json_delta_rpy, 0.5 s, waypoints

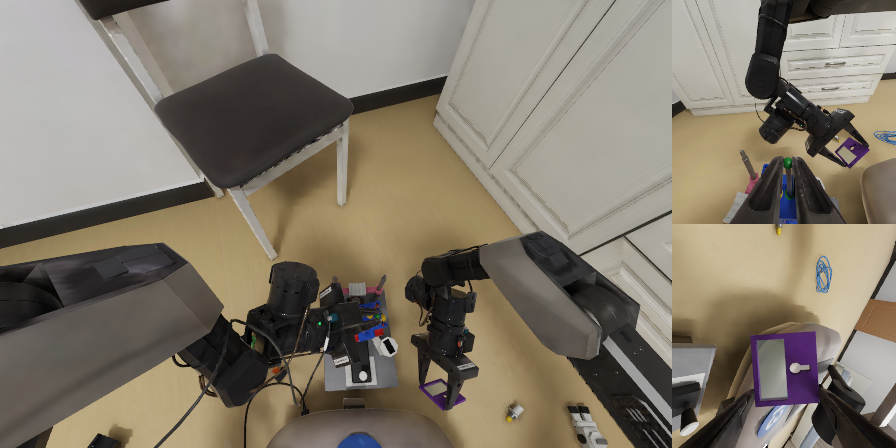R 199 -150 238, -80 14 -58, -58 -42 70, 59. L 314 -26 356, 21 -83 -52, -97 -23 -2, 9. Camera 230 40 823, 51 0 -86, -1 -100 0

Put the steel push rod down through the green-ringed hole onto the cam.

{"right": {"grip": 0.45}, "left": {"position": {"x": 0.0, "y": 0.1, "z": -20.7}, "rotation": {"roll": -0.1, "pitch": -0.1, "yaw": 0.1}, "grip": 0.00}}
